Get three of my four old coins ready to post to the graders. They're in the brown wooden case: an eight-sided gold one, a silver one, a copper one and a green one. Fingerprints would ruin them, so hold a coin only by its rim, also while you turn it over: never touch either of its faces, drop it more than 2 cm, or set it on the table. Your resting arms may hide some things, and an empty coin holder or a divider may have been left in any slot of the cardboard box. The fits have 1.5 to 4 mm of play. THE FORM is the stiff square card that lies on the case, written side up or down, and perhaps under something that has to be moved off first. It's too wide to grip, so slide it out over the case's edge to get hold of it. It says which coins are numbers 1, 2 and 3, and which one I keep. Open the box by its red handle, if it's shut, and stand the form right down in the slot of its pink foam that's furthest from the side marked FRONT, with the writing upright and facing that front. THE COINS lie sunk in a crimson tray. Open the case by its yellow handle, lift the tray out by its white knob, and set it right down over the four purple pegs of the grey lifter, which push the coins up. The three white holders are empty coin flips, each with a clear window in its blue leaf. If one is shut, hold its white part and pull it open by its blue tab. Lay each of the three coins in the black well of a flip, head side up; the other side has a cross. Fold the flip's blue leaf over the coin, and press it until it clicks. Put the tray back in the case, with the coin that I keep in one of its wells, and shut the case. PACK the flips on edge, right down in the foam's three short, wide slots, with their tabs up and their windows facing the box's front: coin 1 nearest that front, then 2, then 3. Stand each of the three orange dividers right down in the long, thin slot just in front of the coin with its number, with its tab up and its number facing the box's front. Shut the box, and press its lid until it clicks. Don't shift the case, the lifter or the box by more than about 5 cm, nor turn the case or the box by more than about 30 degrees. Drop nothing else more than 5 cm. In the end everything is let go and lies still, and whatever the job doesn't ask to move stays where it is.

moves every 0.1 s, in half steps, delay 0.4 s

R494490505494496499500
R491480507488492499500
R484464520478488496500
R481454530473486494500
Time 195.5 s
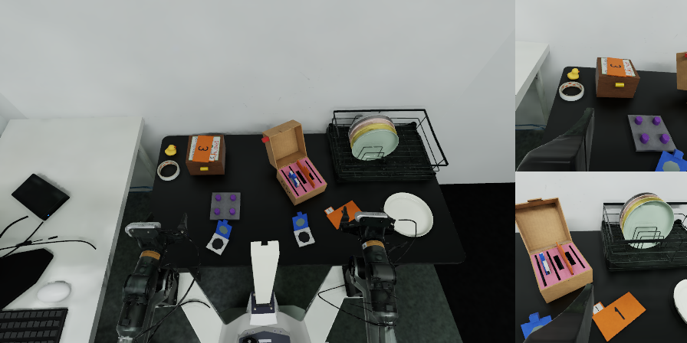C559 R580710340506538592600500494100 L431707335508531595599491495100

R478454548467484493460
R475458560465482491460
R470470571463480491460
R467482577465478493460
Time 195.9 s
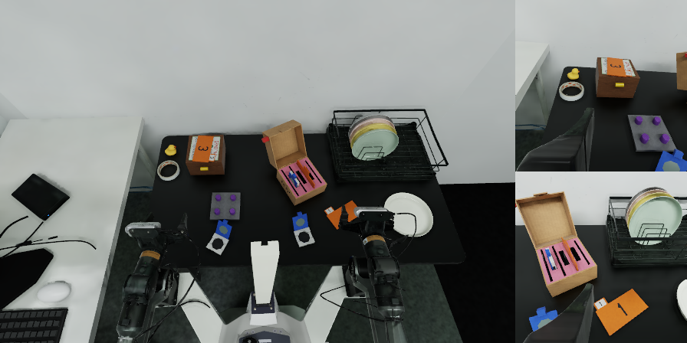C559 R578706343500548588600500500100 L431707335508531595599491495100

R471492561474484496461
R471502561476484496478
R470512567475484494493
R470514567475484494500
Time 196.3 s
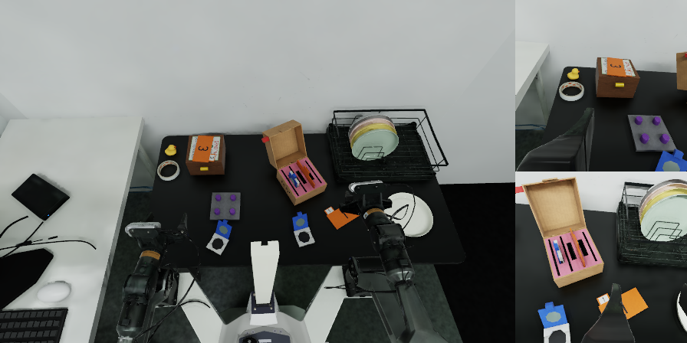C559 R573700354495565576599496510037 L431707335508531595599491495100

R466522567477486494500
R464530568477486494500
R462536572475486494500
R464544568475486494500
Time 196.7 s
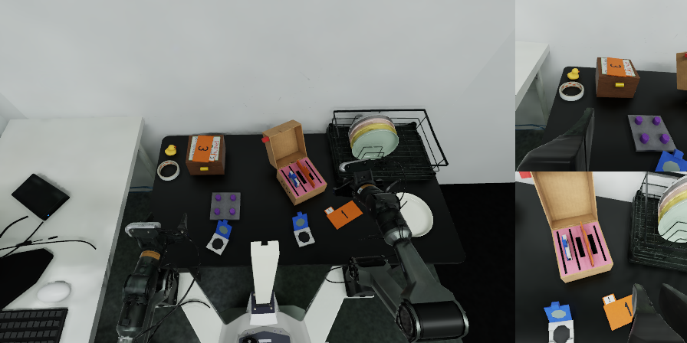C559 R569701364491575565598495520015 L431707335508531595599491495100

R464548564477484494500
R463554560479484494500
R474538541486490495500
R473542537486490495500
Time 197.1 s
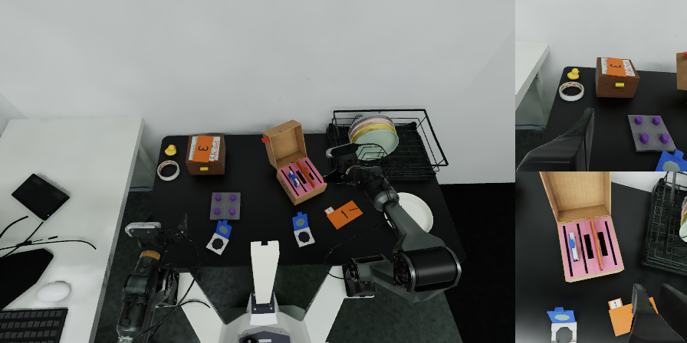C559 R563708376488584553596497527015 L431707335508531595599491495100

R469550537484490495500
R466562543482488496500
R475544530488490495500
R476546526488490497500
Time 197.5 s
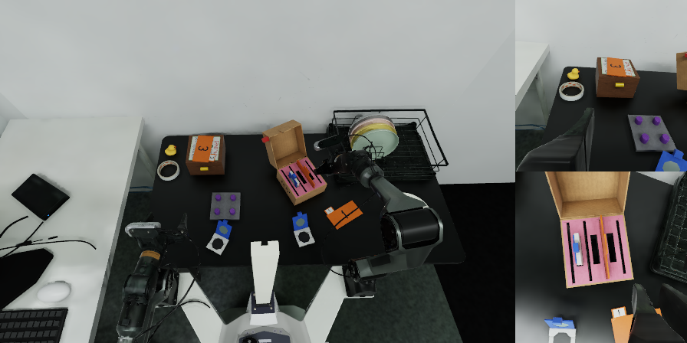C559 R558716384487589543594497534015 L431707335508531595599491495100

R474550524488492497500
R474554524486490497500
R476548520488492497500
R483532514490494499500
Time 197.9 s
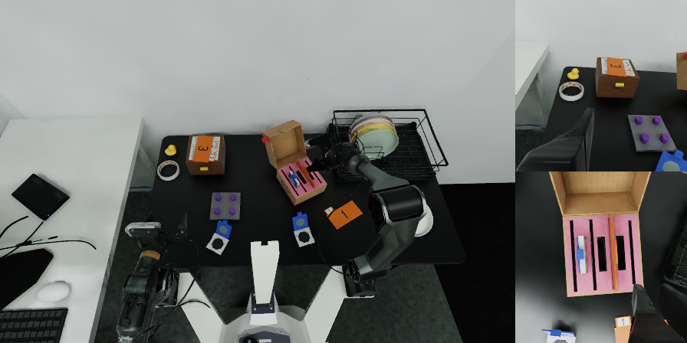C559 R553724389487593535592498539015 L431707335508531595599491495100

R487526511492496499500
R489524509494496499500
R489524507494496499500
R488522505494496499500
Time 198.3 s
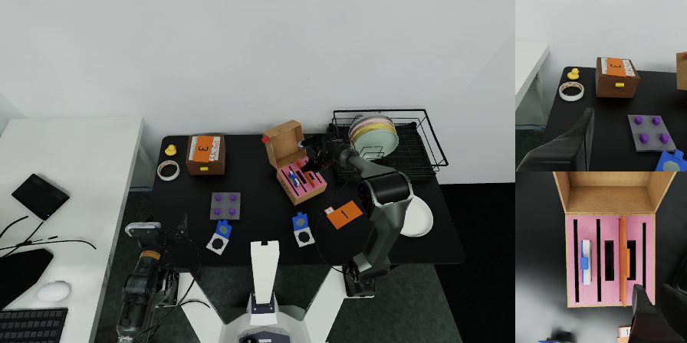C559 R550733393487595528590499543015 L431707335508531595599491495100

R490518505496496498500
R490516505
R492516505496496500500
R493514507
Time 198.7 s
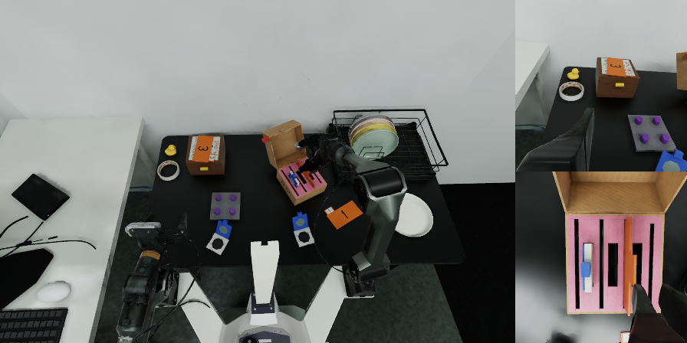C559 R548736394487596525589500545015 L431707335508531595599491495100

R494510505
R494504503
R496502502
R496502502
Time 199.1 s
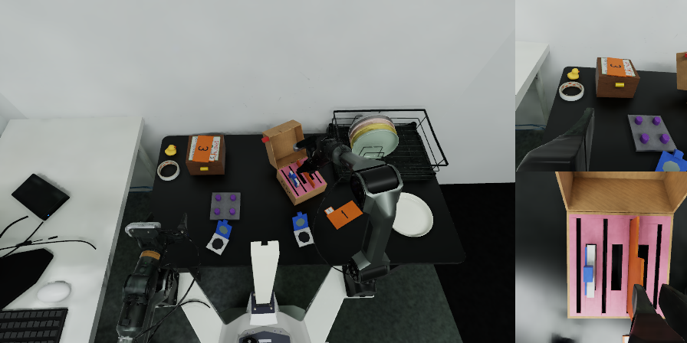C559 R547739395487596523589501546015 L431707335508531595599491495100

R496500502
R496500502
hold
hold
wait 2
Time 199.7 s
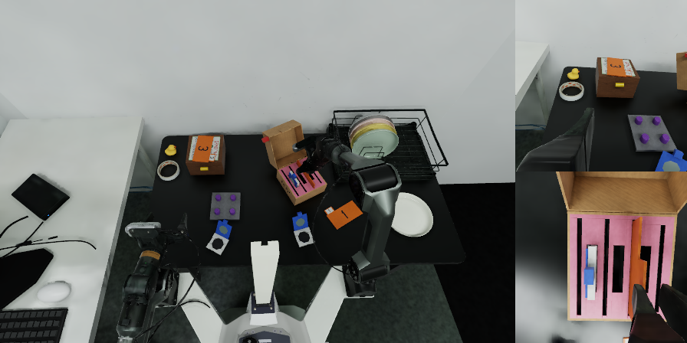C559 R547739395487597523589501546015 L431707335508531595599491495100

R502508504
R505518506498500500500
R503522508
R501522510
R501518512
R501512512
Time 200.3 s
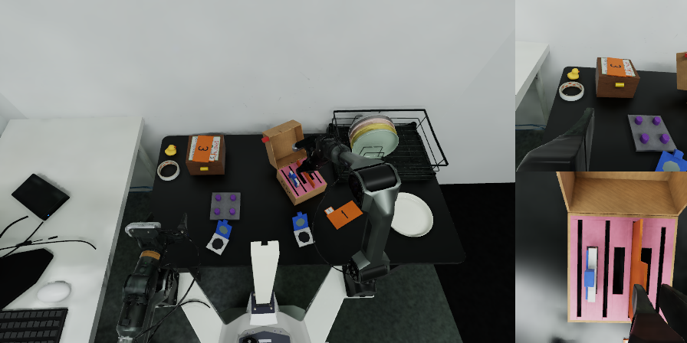C559 R546741395487597522588501547015 L431707335508531595599491495100

R501510510
R501512510
R501508510
R501506508
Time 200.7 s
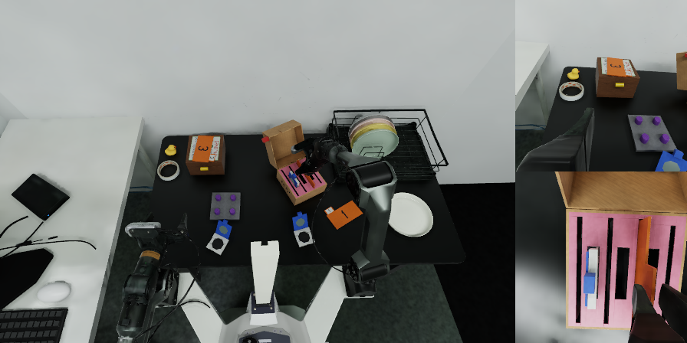C559 R546745395487597520588502547015 L431707335508531595599491495100

R501504508
R501502508
R501500506
R501498506502500500485
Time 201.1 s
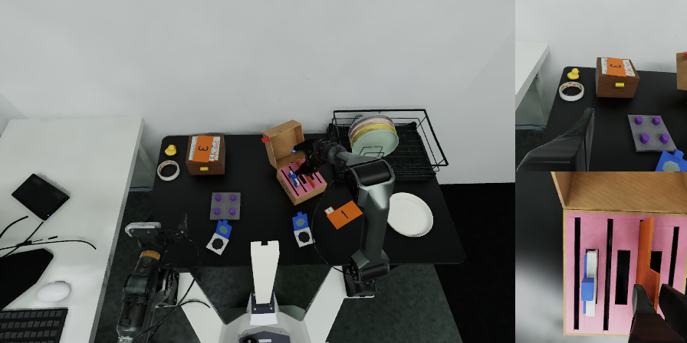C559 R546746396487597520588502547015 L431707335508531595599491495100

R501498506502500500485
R500500504
hold
hold
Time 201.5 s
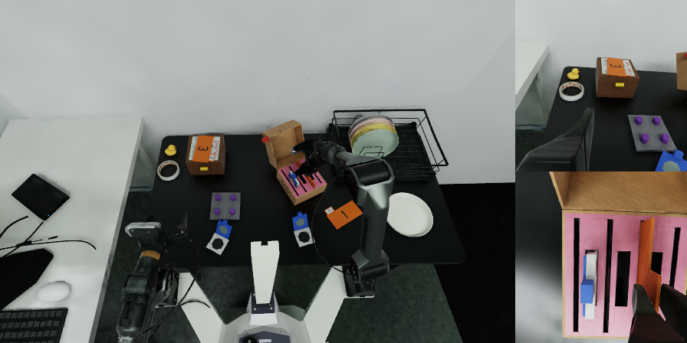C559 R546747396487597521588502547003 L431707335508531595599491495100

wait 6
R500488502 L512500497496508498500
R502476504 L525502492489516495500
R502460502 L537502487479524494460
R500444502 L543502482471528493460
R502430500 L539504482466526497460
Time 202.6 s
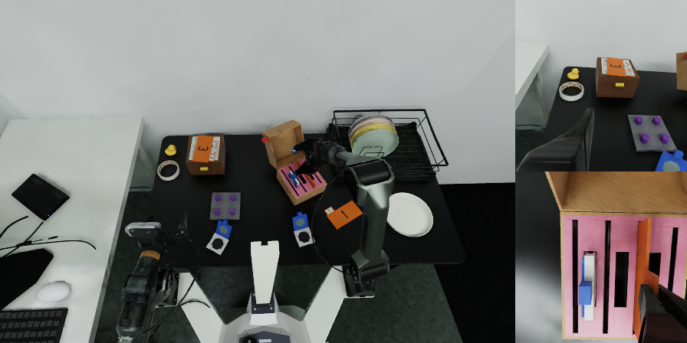C559 R546747396487597521589502546003 L431707334509531595599492494100

R502426498 L533504487460522504460
R502434498 L530500499461514516469
R504442498 L531496511464510523486
R491430493498510504498 L527502512468510527500
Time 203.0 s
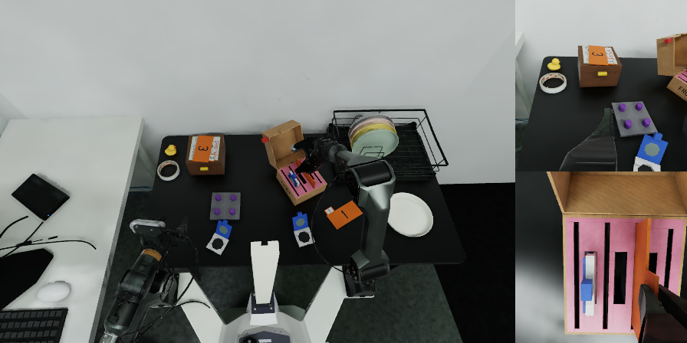C559 R546742397487597520588502547003 L438707332524543587597488479055

R491446491496512504498 L532496515484504524500
R497468486494512503498 L521492514495498514500
R490460481491516507498 L531480527502494520500
R492464481490516505498 L523478528503492514500
